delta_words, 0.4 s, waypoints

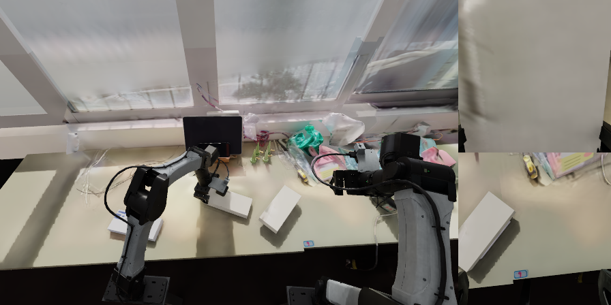R 361 519 312, 1 88 47, 100 1 -4, 98. L -88 799 437, 15 98 -12, -34 -6 -94, 85. Camera 836, 0 76 65, 100 0 0

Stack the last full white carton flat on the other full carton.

R down 1 away 1 tipaway 0 open 1 L right 7 up 20 away 8 tipaway 3 tipright 3 close 3
